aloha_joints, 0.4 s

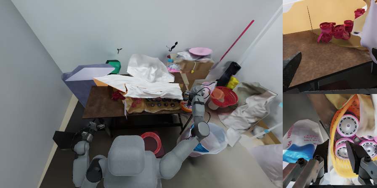R joints 32 39 -52 40 -9 -11 -87, 621 -570 166, 18 -11 -98, 91 -37 20, 29. L joints 97 -64 -72 -135 -38 32 25, 423 341 212, 95 -22 -24, -23 -97 -2, 100. Camera -77 -66 1216, 63 1 -78, 1 -100 -1
[1.695, -1.124, -1.255, -2.353, -0.667, 0.564, 0.438, 1.00, 0.555, 0.674, -0.903, 0.693, -0.162, -0.191, -1.526, 0.29]

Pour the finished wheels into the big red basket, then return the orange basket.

[1.695, -1.124, -1.255, -2.353, -0.667, 0.564, 0.438, 1.00, 0.610, 0.714, -1.034, 0.646, -0.160, -0.212, -1.528, 0.28]
